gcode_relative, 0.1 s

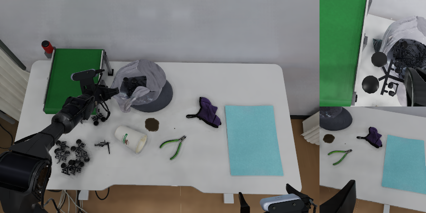R 90 -286 355, 75 9 -66, 16 -99 5, 125. L 453 195 253, 63 -16 -76, 9 -96 27, 4. Camera 43 -4 1116, 37 0 -93, 0 -100 -1

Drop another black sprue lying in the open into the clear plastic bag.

T2 G91 G1 X6.8 Y-11.7 Z0.6 A-0.1 B-0.2 C-0.9 S0.0
